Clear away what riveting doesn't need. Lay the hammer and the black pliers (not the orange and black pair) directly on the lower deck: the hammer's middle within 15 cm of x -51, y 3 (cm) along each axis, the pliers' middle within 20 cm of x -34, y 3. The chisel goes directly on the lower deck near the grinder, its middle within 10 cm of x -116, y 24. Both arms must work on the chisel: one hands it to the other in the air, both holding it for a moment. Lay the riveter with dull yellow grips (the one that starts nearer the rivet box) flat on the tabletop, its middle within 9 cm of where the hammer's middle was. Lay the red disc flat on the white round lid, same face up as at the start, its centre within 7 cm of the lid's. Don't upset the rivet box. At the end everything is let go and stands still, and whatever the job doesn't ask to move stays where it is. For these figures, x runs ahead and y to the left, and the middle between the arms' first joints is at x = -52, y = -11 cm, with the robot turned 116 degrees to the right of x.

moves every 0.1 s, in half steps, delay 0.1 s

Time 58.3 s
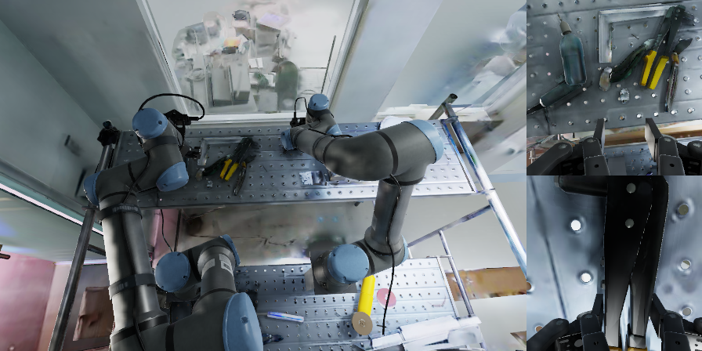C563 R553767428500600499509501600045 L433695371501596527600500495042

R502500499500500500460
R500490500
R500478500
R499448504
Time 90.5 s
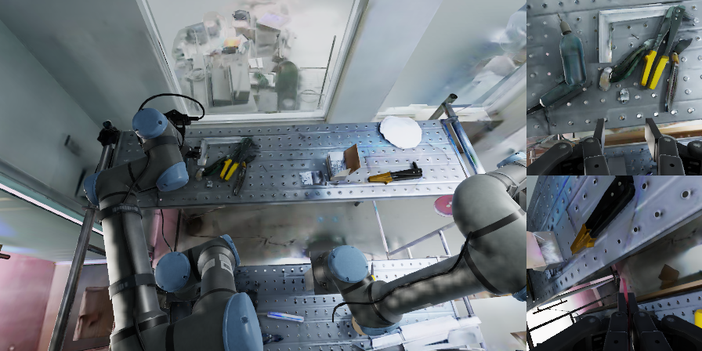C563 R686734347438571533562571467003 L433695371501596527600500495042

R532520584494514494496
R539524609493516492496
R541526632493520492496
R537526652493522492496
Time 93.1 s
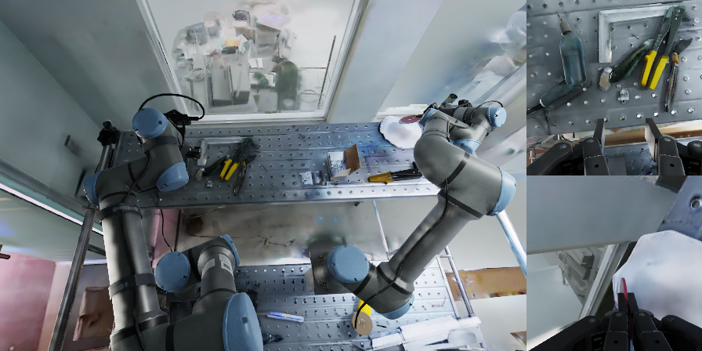C563 R684743455463570561537571440003 L433695371501596527600500495042

R500522500
R500524500
R500522500
R500522500
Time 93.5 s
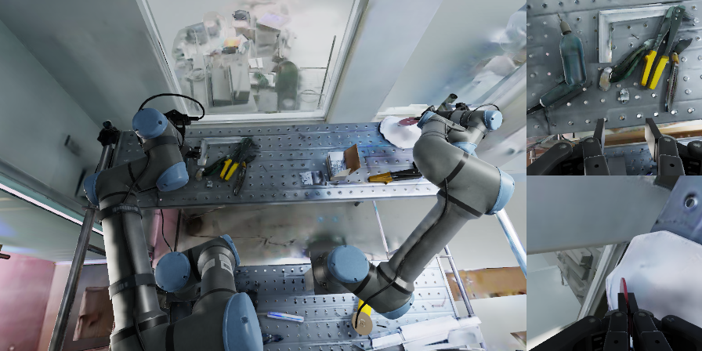C563 R684747455463570561537571440003 L433695371501596527600500495042

R500524500
R500520500
R500516500
R500516500
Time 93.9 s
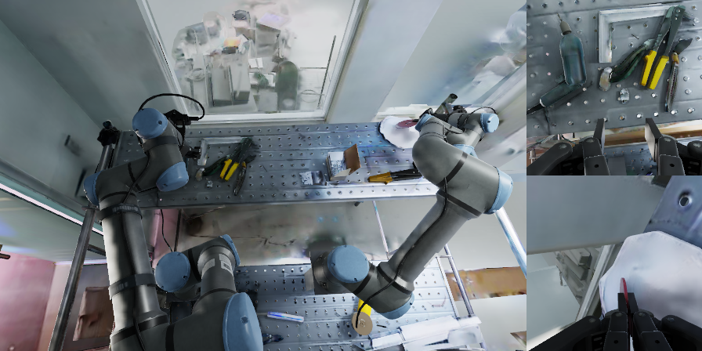C563 R684751455463570561537571440003 L433695371501596527600500495042

R500518500
R499516498
R501512497500500500514
R501510497500500500508
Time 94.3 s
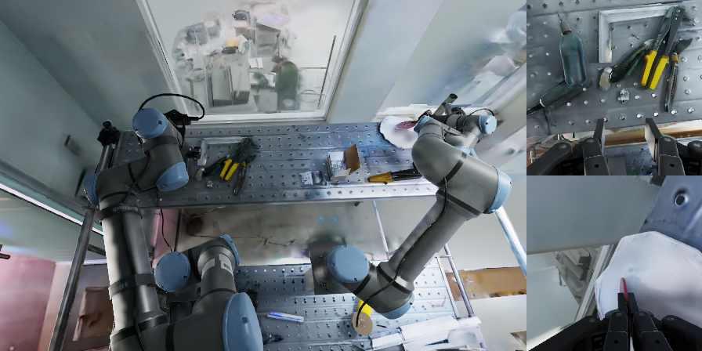C563 R684754455462570561537571440003 L433695371501596527600500495042

R503512497500500500518
R506516494500500500507
R507522491500500500517
R509522488500500500510
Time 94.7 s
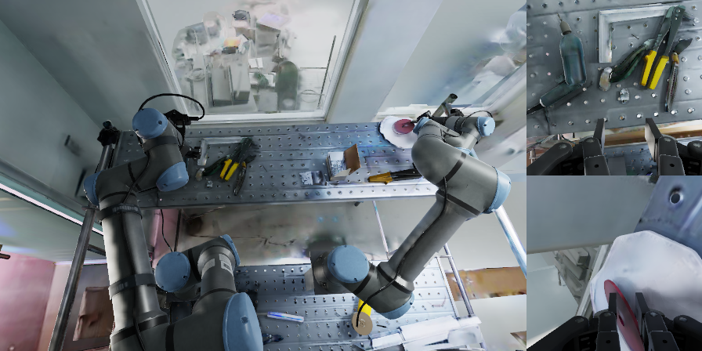C563 R684756454462570560537571440022 L433695371501596527600500495042

R510518486500500500510
R511512483
R513506478
R517504475
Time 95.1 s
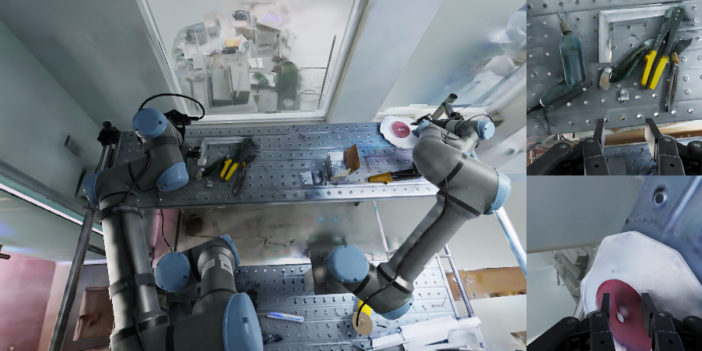C563 R686759451462570560537571440032 L433695371501596527600500495042

R520500472
R520492474
R520482472
R521472469
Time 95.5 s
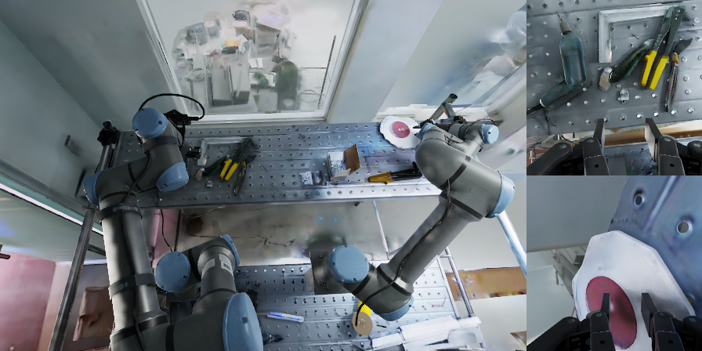C563 R689759447462570560537571440032 L433695371501596527600500495042

R522446467500500500508
R523426464499500498508
R523400464501500497517
R526388465501500497510
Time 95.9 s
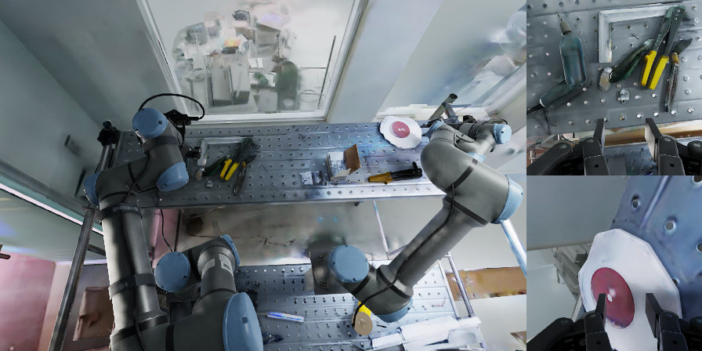C563 R692748441462571560537571440040 L433695371501596527600500495042

R517422477502500499509
R509462490
R504494499
R504496499
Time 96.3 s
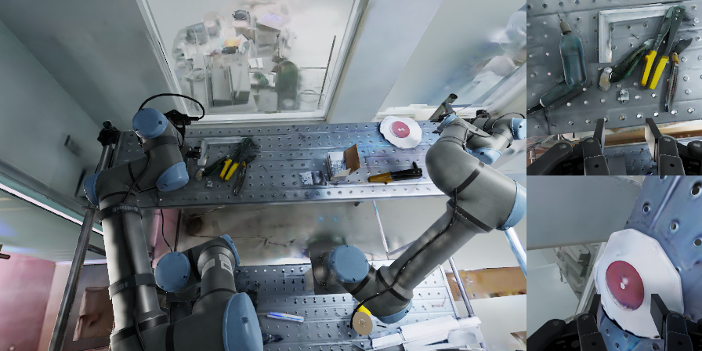C563 R694738438462570560537571440049 L433695371501596527600500495042

R504496499
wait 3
L491506512
L469522539501502497500
L432550577503504497500
L394580608507508495500
L360608620509508495500
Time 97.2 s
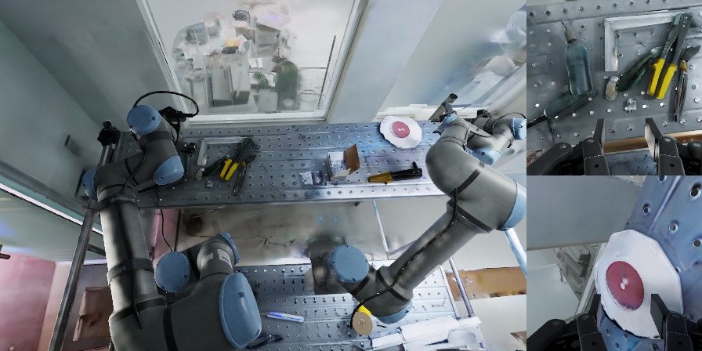C563 R695738438462570560537571441049 L422703383503596529600499493042

L333630615511510494500
L315648595511510496500
L308660570514510497500
L316664542516508498500
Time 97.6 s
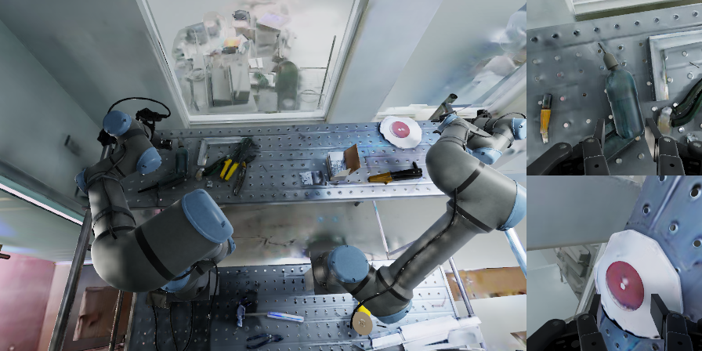C563 R695738438462570560537571441049 L394725400508593535599497487042

L335654519517506500500
L364634500513506502500
L399604489511504502500
L438568488507502502500
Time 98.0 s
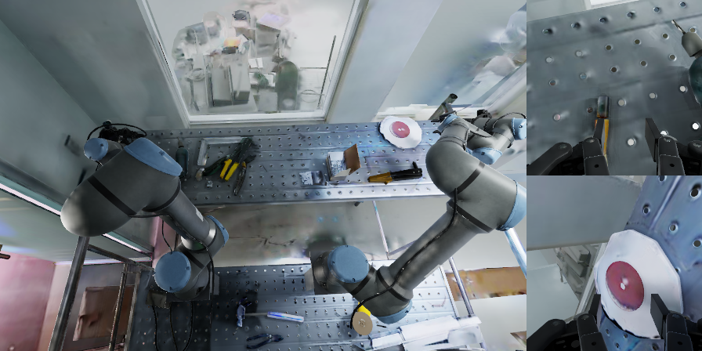C563 R695738438462570560537571441049 L363753403509589545598499482042

L474530492
L493508498
hold
hold
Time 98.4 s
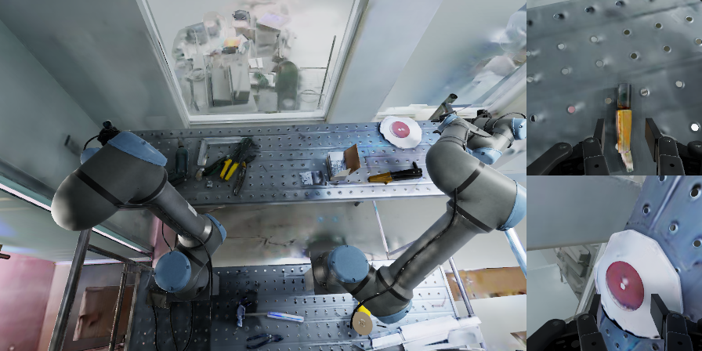C563 R695738438462570560537571441049 L360757403508588546598500482042

hold
L500510500
L500520500500502500500
L502526499
L502526499
L502524499
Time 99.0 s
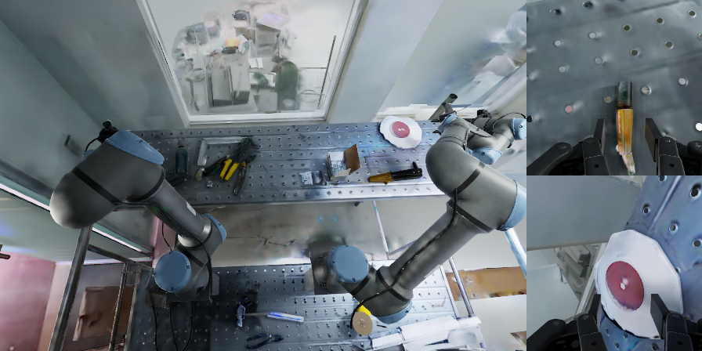C563 R695738438462570560537571441049 L360761403509588546598500481042

L502522499
L502518499
L502514499
L502510499500500500460
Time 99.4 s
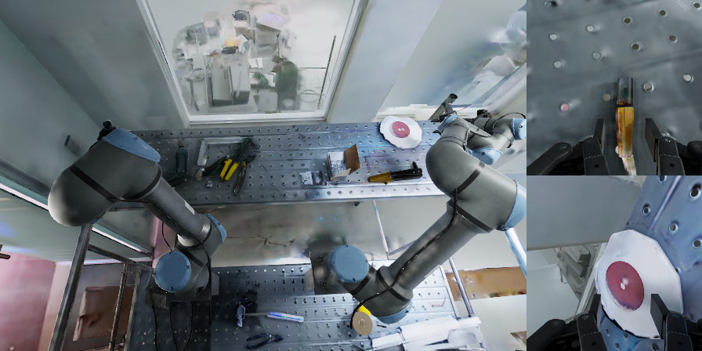C563 R695738438462570560537571441049 L360764403509588546598500481042

L502508499500500500460
L502504499500500500460
L502502499500500500474
L502502499500500500481
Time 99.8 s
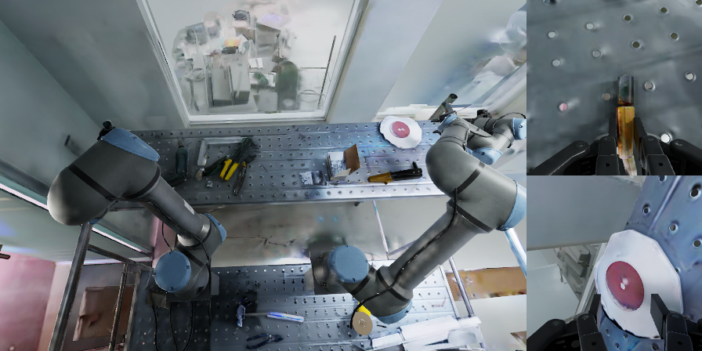C563 R695738438462570560537571441049 L360765403509588546598500481018

L502502499500500500482
L502494499499500498482
L502486499
L502466499
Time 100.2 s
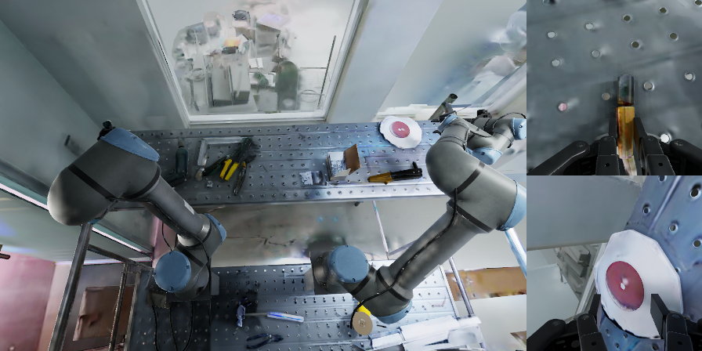C563 R695738438462570560537571441049 L361764402510589545598499481018

L501450502
L503430501
L503422503
L501444502
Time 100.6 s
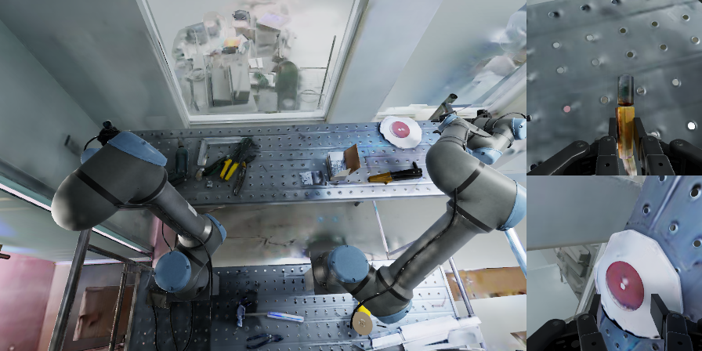C563 R695738438462570560537571441049 L361754402510588546598499481018

L499474503
hold
hold
R490494497498502501500 L508492499501504502490
R481488494 L519486500501506502490
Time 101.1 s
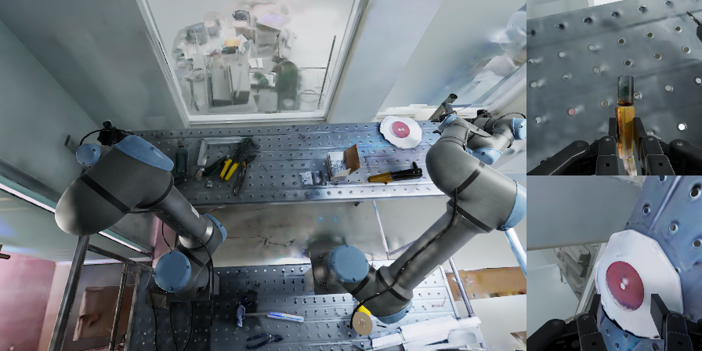C563 R695738438462570560537571440049 L361751402510588546598499481018

R473484490496502501500 L529482498501508502490
R476488494496502501500 L527484497500506500490
R476488494495502504500 L525484498500508500490
R476488494495502504500 L527484497500508500490
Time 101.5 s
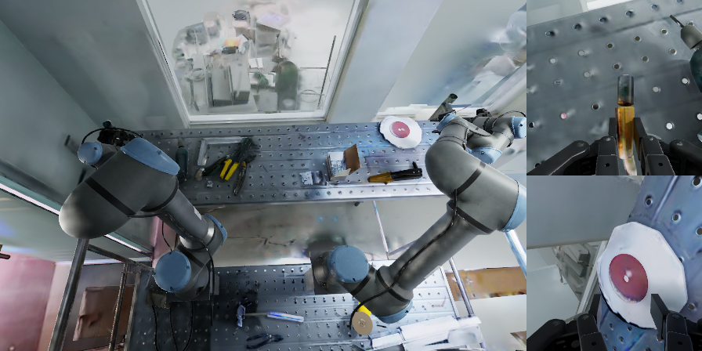C563 R691735436463571559536570438049 L366748402511588545597500476018

R471486491 L529482498500508500490
R473486490496502501500 L529480498500508500490
R471486491496504501500 L529482498500508500490
R474486492494504502500 L529482498500508500490
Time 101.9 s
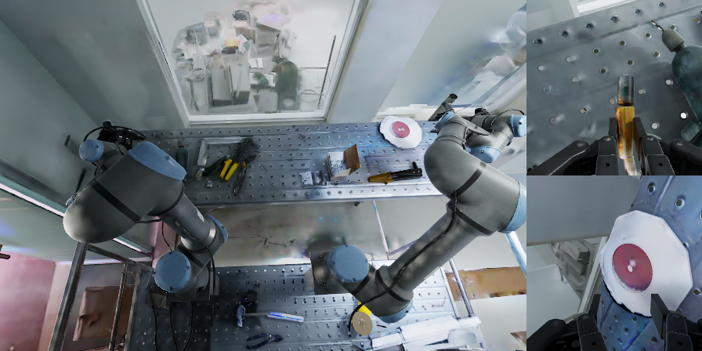C563 R686732434463572558534569436049 L371745401514589544596500471018

R474488492 L527484497500508500490
R449470482491506503500 L559464494500518500490
R420452471487510507500 L590444491502526499490
R398434464484512508500 L615428489502532499490
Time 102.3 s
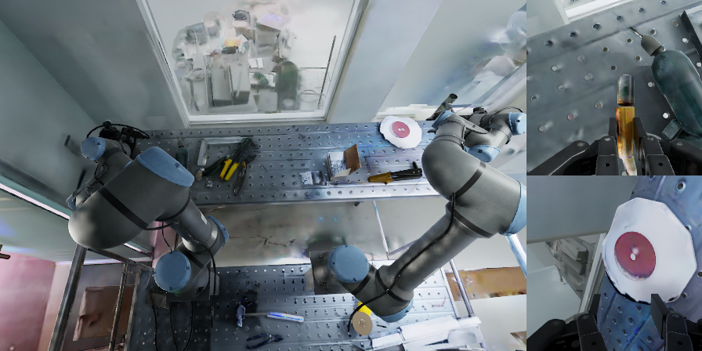C563 R678726431464575556530566431049 L381739400518589543592500462018

R397436462486510507500 L613430489500532500490
R397436462484510508500 L613430489501532502490
R399436462484512508500 L611428490501532502490
R399436462484512508500 L610428488503532501490
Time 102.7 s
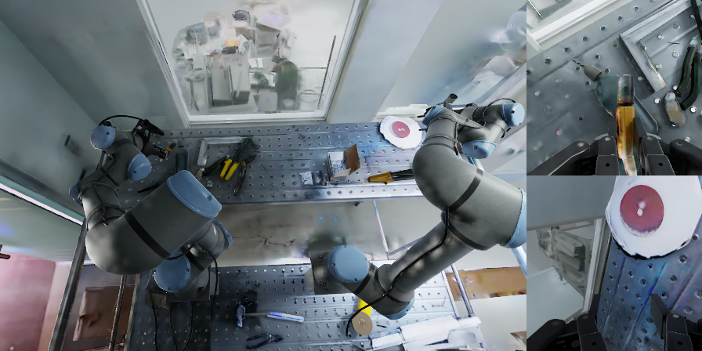C563 R660714424464578551521560423049 L402726398526588539583500444018

R399436462483512506500 L611428490500532500490
R397436462484510508500 L613430489500532500490
R397436462484510508500 L613430489500532500490
R399438462484512508500 L612430488503532501490
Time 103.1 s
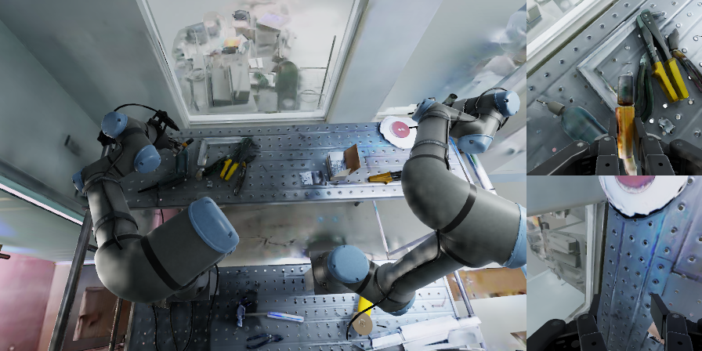C563 R641702417464581546513553416049 L423713396534589532570499428018

R399436462483512506500 L610428488502532499490
R399438462484512508500 L610428488500532500490
R399436462486510507500 L610430488500532500490
R399438462484512508500 L612430488501532502490
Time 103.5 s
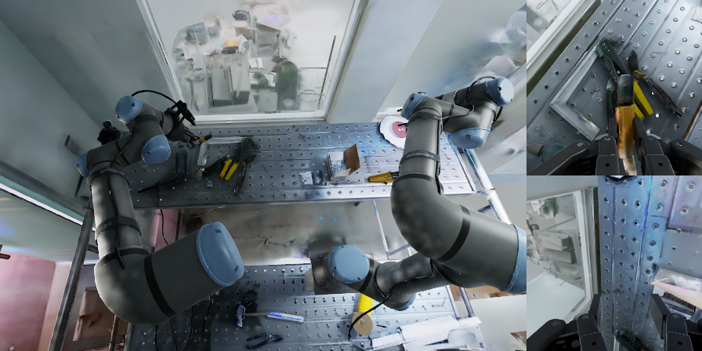C563 R623689410463584540504545411049 L443701394540588525554499416018

R399436462483512506500 L612430488500532500490
R399438462484512508500 L612428488500532500490
R399436462484510508500 L610432488500530500490
R400436463484510508500 L612430488502532499490
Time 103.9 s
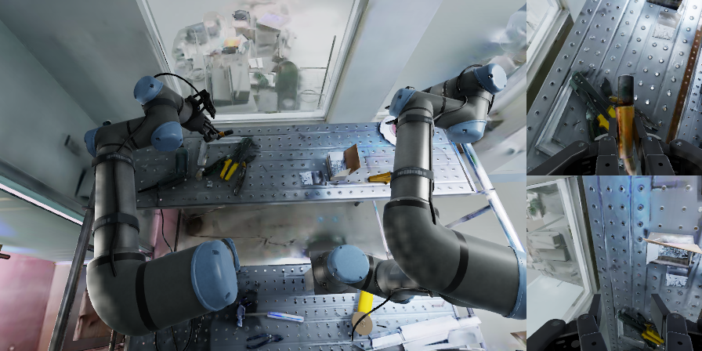C563 R605677403462586534495535407049 L464688391544588516536500407018

R400434463483512506500 L612432488500532500490
R400436463485512505500 L613430489500532500490
R399434462486512507500 L611432490500532500490
R399436462484510508500 L610432488500532500490
